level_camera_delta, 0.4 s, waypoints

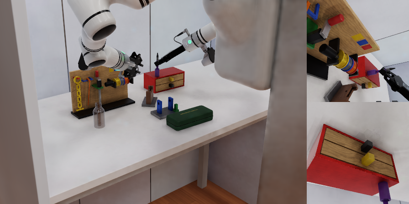R 18 457 1490, -77 57 30, -36 0 -93, 7. L -51 410 1275, 33 42 85, 39 -88 28, 18. Camera 578, 0 39 92, 100 0 0

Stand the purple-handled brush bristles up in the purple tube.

R501501499500500500516 L499499501500500500501
